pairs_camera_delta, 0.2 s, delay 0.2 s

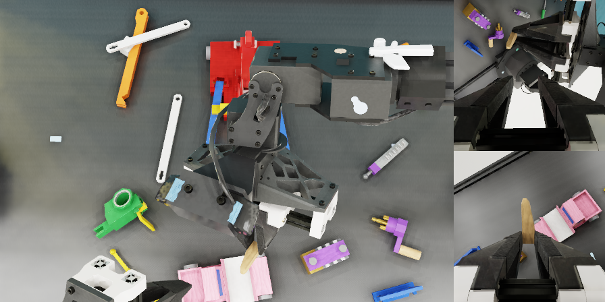R 31 101 563, -1 83 56, -88 -28 39, 11. L -45 132 455, 53 -33 78, 3 -91 -41, 24. Camera 780, -1 -27 -96

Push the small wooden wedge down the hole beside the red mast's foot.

R: position x=-25 y=-1 z=-35 rotation rx=-6.3 ry=+1.4 rz=+2.5 grip=-11 | L: position x=+0 y=+0 z=-1 rotation rx=+0.0 ry=+0.1 rz=+0.0 grip=+1
